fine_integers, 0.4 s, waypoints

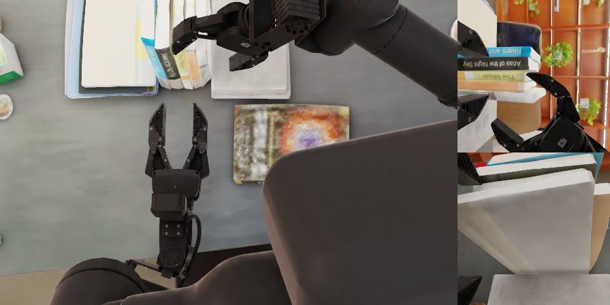R 382 110 162, 2 58 -81, -14 -80 -58, 108. L 296 156 167, 99 -12 -6, -12 -99 0, 51. Camera 97 94 893, 16 -2 -99, -12 -99 0
38178,10984,16204,-25151,1809,288,10800,29621,15560,16693,22289,-1341,20930,5051

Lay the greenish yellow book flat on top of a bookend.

37550,10025,13959,-25411,1861,187,10800,31472,15294,16549,22428,-1369,20768,4580
